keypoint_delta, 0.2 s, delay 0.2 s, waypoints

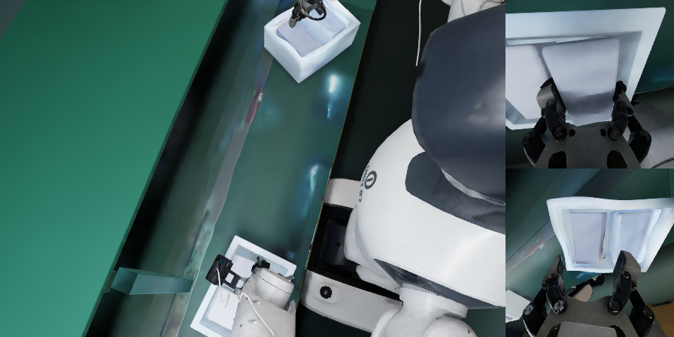R 158 912 752, -12 98 15, 78 0 62, 93. L -1 989 -26, -13 98 15, 46 -7 89, 83. Camera 1091, 0 96 27, 100 0 0

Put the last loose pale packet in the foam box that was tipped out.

R499500500504501503497500498 L501517501493501489503498507
